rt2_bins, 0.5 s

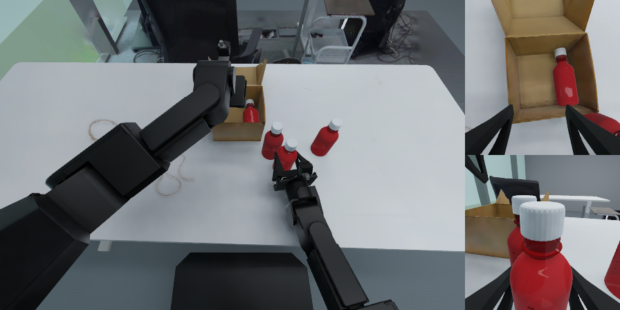R 509 -118 73, 99 16 1, 16 -99 1, 51. L 627 45 170, 52 -10 -85, -11 -99 5, 59. Base. Camera 219 23 580, 50 2 -87, 0 -100 -2

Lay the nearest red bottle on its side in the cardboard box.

0 125 126 141 127 132 129 227 107 163 150 135 104 119 99 128 128 128
